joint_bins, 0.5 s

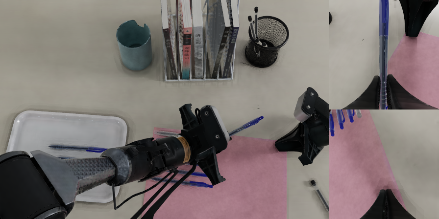R joints -18 119 -54 49 62 -110, 288 -240 14, -5 69 -72, 80 -40 -45, 0. L joints -53 114 -55 20 -18 -4, 284 -105 66, 40 -68 -62, -91 -39 -15, 7. Camera 3 -4 853, 40 2 -92, 1 -100 -2

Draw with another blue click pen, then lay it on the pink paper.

128 128 128 128 128 128 0 117 103 128 112 209 175 0
